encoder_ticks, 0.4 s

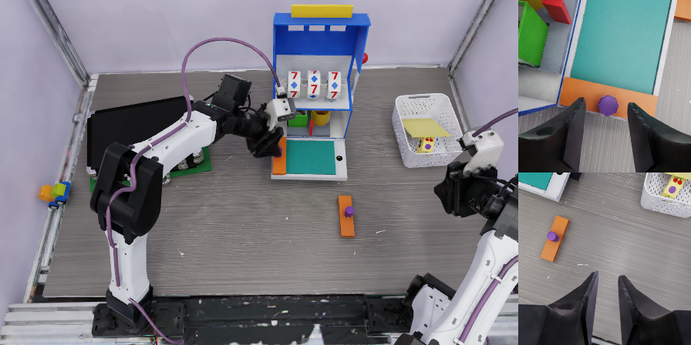R joints -38 44 58 -64 -41 -38, 197 -336 250, 79 22 -57, 27 -96 0, 19. L joints -29 114 88 -23 39 37, 387 -17 130, 13 -79 -59, -99 -17 1, 41. Camera -168 15 970, 49 1 -87, -1 -100 -2
1611,2550,2711,1325,1578,1619,19,1715,3349,3047,1782,2489,2464,41

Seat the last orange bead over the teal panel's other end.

1914,2453,2555,1556,1936,1991,29,1725,3234,2899,1889,2410,2236,73
